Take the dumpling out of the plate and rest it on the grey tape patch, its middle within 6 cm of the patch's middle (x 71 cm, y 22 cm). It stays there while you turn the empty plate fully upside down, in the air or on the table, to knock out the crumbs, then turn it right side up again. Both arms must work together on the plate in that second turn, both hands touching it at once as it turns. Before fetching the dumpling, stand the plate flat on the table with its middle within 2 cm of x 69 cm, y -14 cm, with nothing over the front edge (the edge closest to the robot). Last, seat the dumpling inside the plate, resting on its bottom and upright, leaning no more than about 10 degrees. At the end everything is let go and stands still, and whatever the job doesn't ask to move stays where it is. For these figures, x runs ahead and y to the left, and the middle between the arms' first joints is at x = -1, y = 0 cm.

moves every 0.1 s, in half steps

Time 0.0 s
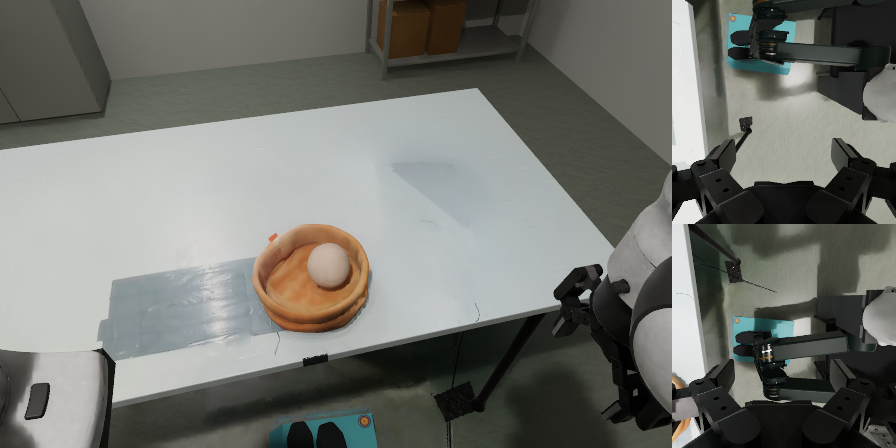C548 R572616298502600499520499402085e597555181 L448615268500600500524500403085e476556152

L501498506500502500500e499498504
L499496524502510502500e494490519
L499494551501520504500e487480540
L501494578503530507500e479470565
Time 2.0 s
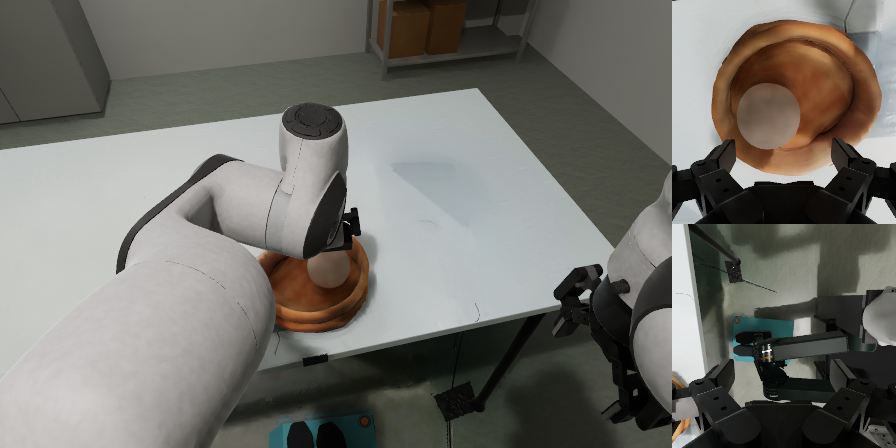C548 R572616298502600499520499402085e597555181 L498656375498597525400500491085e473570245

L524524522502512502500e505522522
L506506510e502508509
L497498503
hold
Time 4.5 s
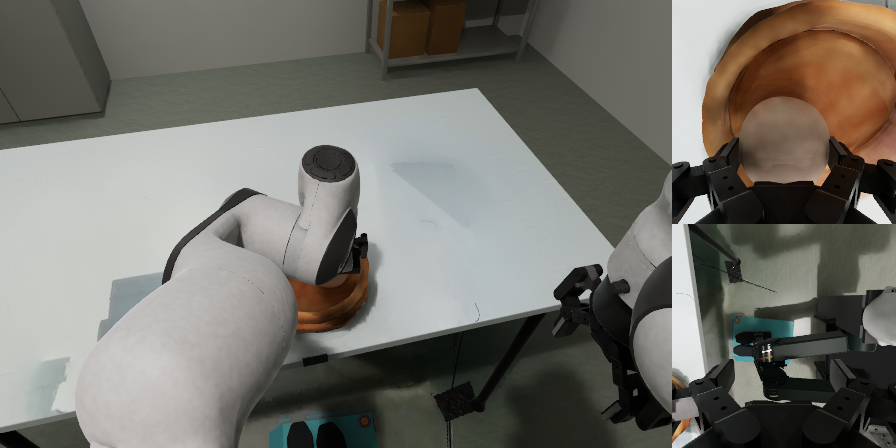C548 R572616298502600499520499402085e596555182 L502673378498597525400500494072e475577252

R493506515500504500500 L498482500
R486514528498510502500 L496466499
R475522548496518501500 L488444497
R471524557496522501500 L483436494
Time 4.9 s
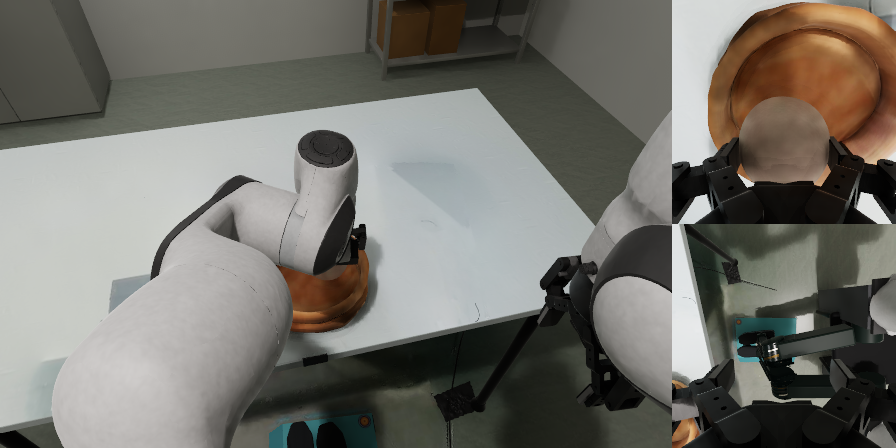C548 R569619304501600497511497401085e594552188 L500665378498597526400500494072e474575250

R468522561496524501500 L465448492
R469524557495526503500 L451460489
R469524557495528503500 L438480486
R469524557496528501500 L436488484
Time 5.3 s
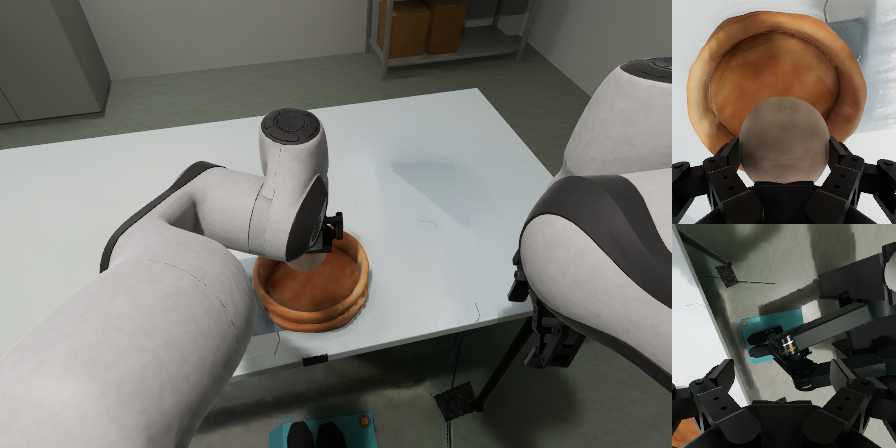C548 R562625316498600494491494401085e590548203 L489657376498597525400499494072e471570246

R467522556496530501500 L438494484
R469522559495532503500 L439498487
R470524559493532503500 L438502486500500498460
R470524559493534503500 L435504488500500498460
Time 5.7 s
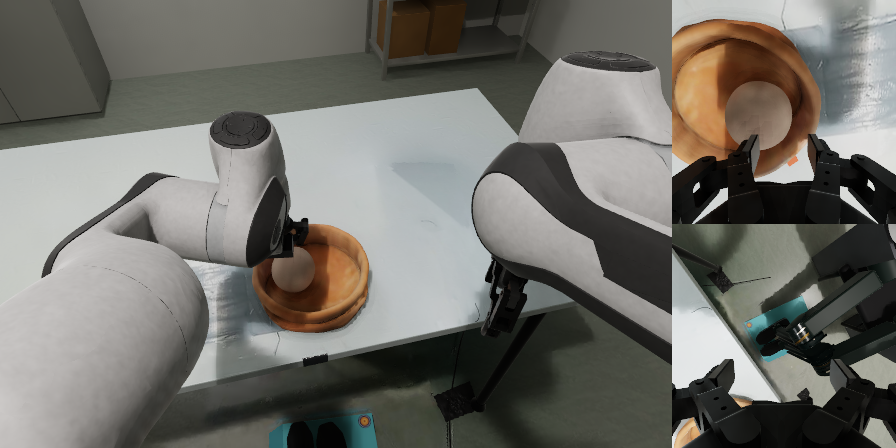C548 R556630328495599491467490406085e587547217 L475657373498597525400500494041e466567243

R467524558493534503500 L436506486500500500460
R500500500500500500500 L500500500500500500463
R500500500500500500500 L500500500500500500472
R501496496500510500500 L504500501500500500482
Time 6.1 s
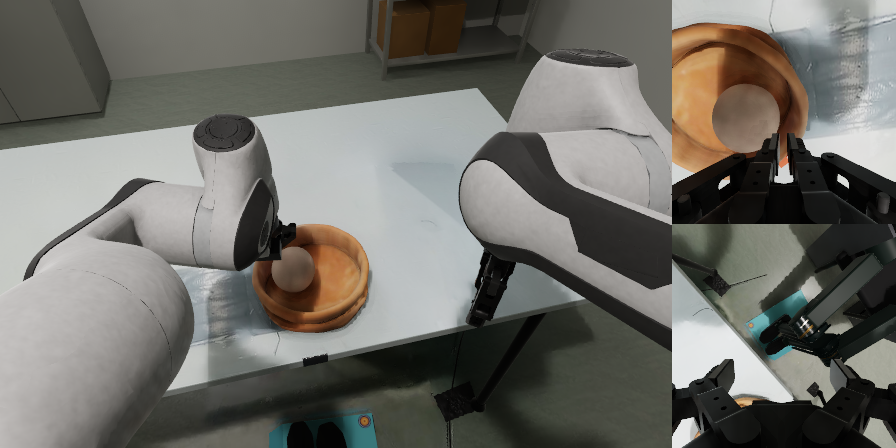C548 R554631331494599490459489410085e586547222 L472657372498597525400500494005e465566242

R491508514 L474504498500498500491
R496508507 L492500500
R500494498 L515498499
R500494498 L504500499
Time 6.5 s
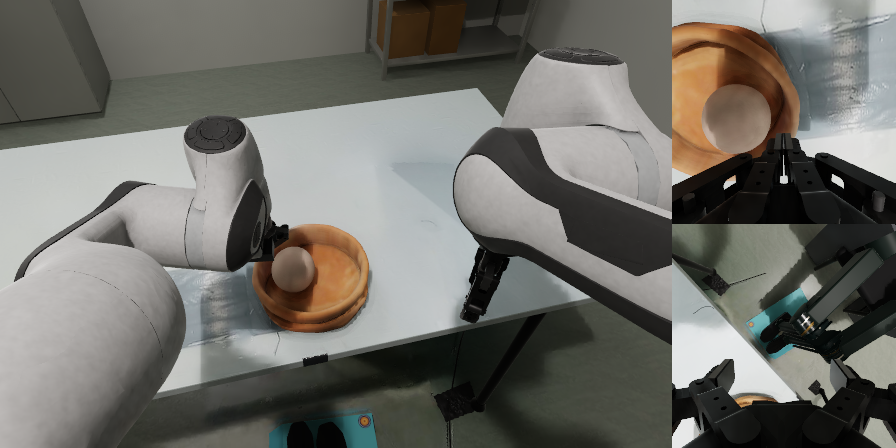C548 R554632332493599490458488410085e585547224 L470657372498597525400500494001e464566242

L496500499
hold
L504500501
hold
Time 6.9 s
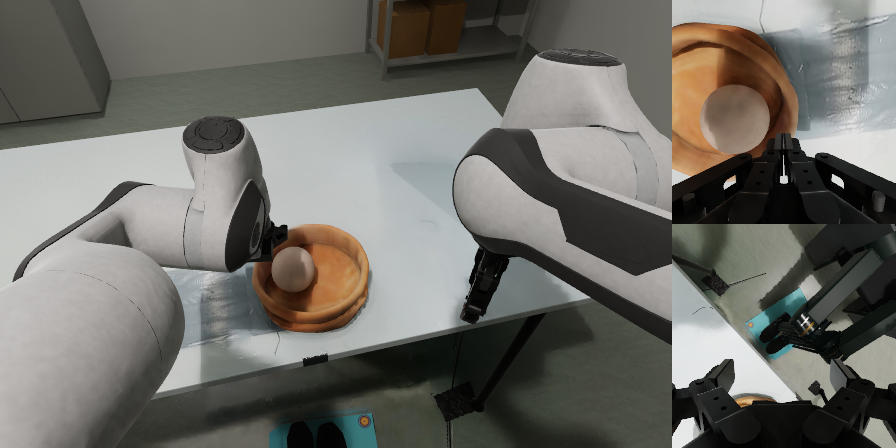C548 R554632332493599490458488410085e585547224 L469657372498597525400500494001e464566242

hold
hold
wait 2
L508502500500500500540
L516502500500500500540
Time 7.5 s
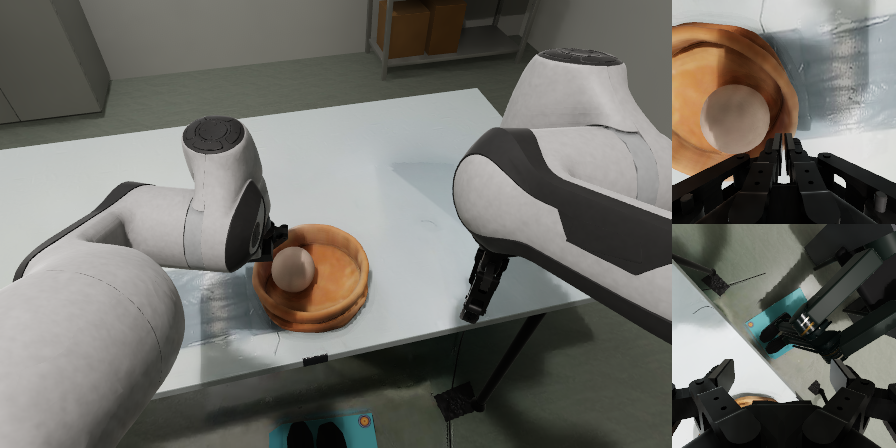C548 R554632332493599490458488410085e585547224 L469657372498597525400500494004e464566242

L529504500500500500540
L533506501500500502540
L530508503500500502540
L530508503500500502540
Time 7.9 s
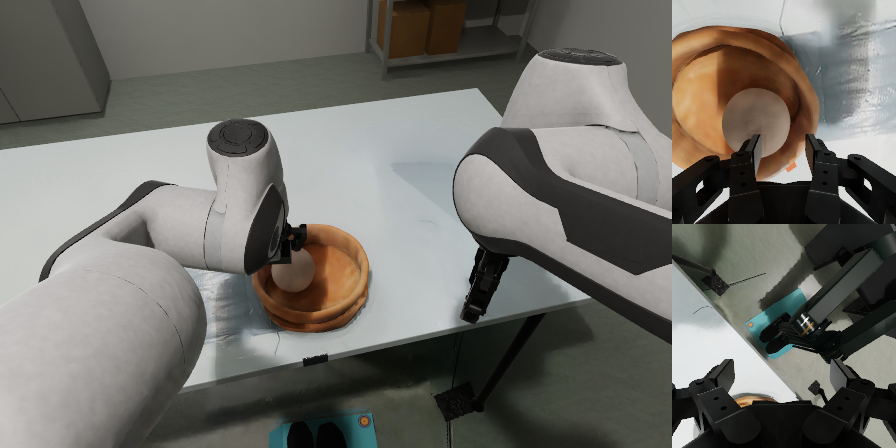C548 R554632332493599490458488410085e585547224 L477659372498597525400500494045e467566242

L528504504500500500540
L530504503500500500536
L532506503500500500527
L532508503500500502518
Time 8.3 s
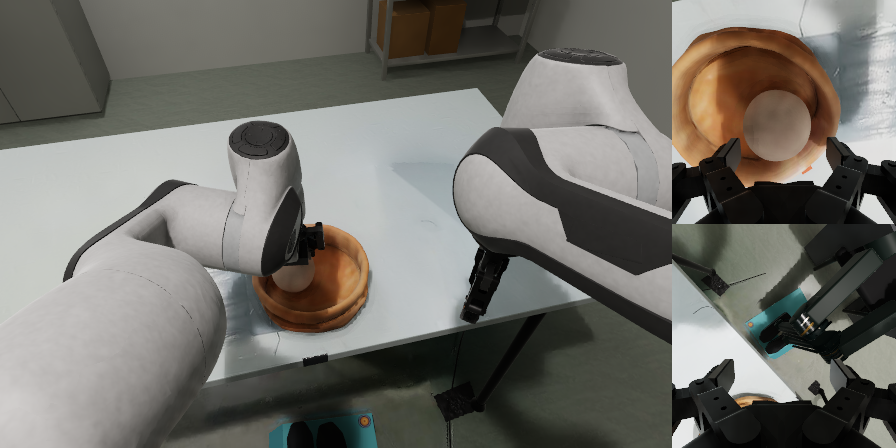C548 R554632332493599490458488410085e585547224 L483660372499597525400500494076e468567243

L516526510500500502509
L503540513
L493544515
L497532514
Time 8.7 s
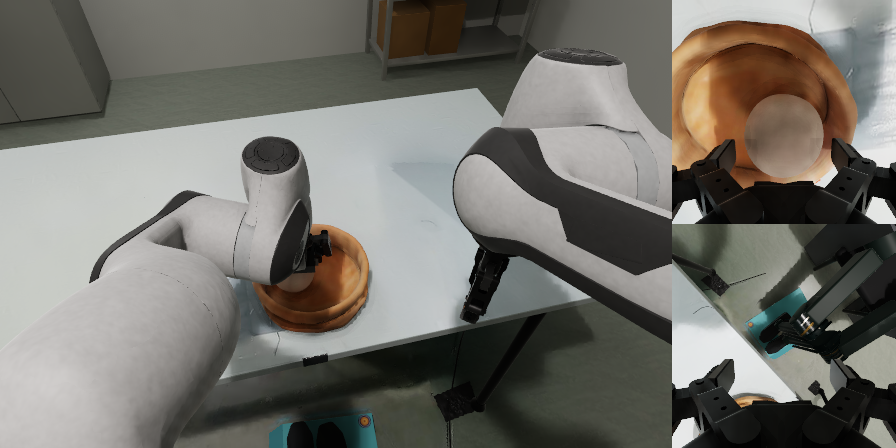C548 R554632332493599490458488410085e585547224 L485667374499597525400500494085e469571246

L500520510
L498520508
L499520506
L501516506
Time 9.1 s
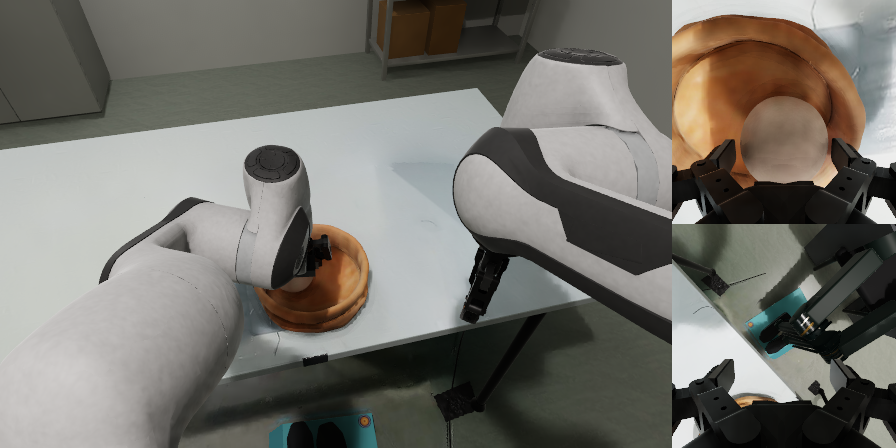C548 R554632332493599490458488410085e585547224 L485671375499597525400500494085e469573248

L501512506
L498514508
L499512506
L499502504502500500460
